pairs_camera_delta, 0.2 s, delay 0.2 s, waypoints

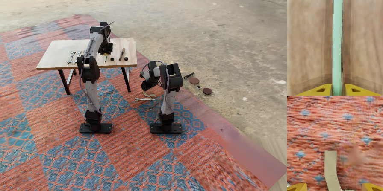R 23 -61 1398, -32 36 88, 76 -45 46, 41. L -253 -286 1312, -3 31 95, 100 -4 5, 8. Camera 990, 0 -73 -68

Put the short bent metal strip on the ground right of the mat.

R: position x=-6 y=+28 z=+27 rotation rx=-4.3 ry=+4.6 rz=+1.2 grip=-1 | L: position x=+0 y=+0 z=+0 rotation rx=+0.5 ry=-0.1 rz=+0.1 grip=-5
